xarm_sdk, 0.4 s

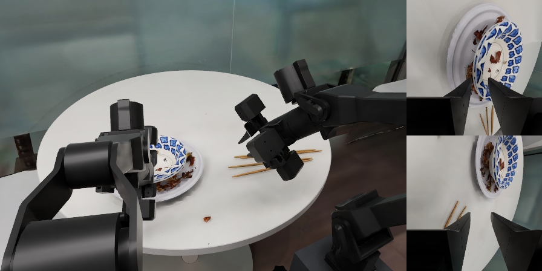R 276 -145 126, 62 31 -72, 64 32 70, 30. L 332 76 79, 56 -27 -78, 71 -34 62, 25. Camera -172 189 558, 72 -36 -59, -45 -90 0
right.set_servo_cartesian([275.6, -144.8, 126.0, 135.9, 0.0, 116.2])
right.set_gripper_position(301)
left.set_servo_cartesian([332.0, 75.6, 79.1, 141.6, 0.2, 64.3])
left.set_gripper_position(246)

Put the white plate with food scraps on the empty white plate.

right.set_servo_cartesian([275.8, -144.8, 126.2, 135.9, 0.1, 116.2])
right.set_gripper_position(300)
left.set_servo_cartesian([322.9, 80.2, 104.0, 141.4, 0.3, 64.1])
left.set_gripper_position(252)
